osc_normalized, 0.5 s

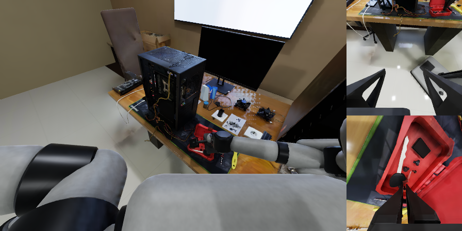R 396 -137 27, 14 -9 -99, 99 2 14, 6. L 200 397 87, 63 -48 -61, -61 -80 0, 89. Base. Camera 62 61 634, 70 0 -72, 0 -100 0

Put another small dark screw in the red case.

[0.005, 0.016, 0.001, 0.006, 0.000, 0.002, 0.99, 0.000, 0.000, 0.000, 0.000, 0.000, 0.000, -1.00, 0.000, 0.000, 0.000]
